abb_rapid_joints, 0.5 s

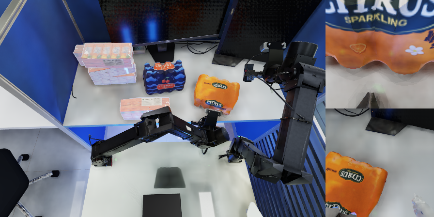R joints -20 54 79 -69 -15 -15, 248 -343 312, 70 -1 -71, -1 -100 1, 87. L joints -83 144 94 4 -62 -39, 207 -217 9, 89 -22 -39, -25 -97 -3, 0. Camera -181 38 828, 47 -2 -88, -3 -100 1
T_ROB_R: MoveAbsJ [-20.3,54.2,78.7,-68.6,-14.8,-14.7], vmax, fine, tool0;
T_ROB_R: g_MoveTo 87.2;
T_ROB_L: MoveAbsJ [-83.2,143.6,93.9,4.2,-62.2,-39.1], vmax, fine, tool0;
T_ROB_L: g_MoveTo 0.0;

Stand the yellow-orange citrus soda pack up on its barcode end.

T_ROB_R: g_MoveTo 87.6;
T_ROB_L: MoveAbsJ [-79.6,147.2,98.3,10.0,-60.0,-32.5], vmax, fine, tool0;
